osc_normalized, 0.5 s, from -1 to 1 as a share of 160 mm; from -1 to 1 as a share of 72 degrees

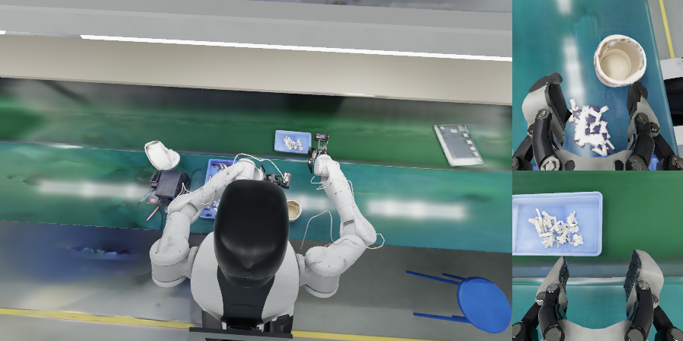R 625 -329 107, 77 2 -64, -2 -100 -6, 70. L 329 -138 194, -11 -73 -67, -99 14 1, 70. Camera 16 -23 1234, 37 2 -93, 7 -100 1

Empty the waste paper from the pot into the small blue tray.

done
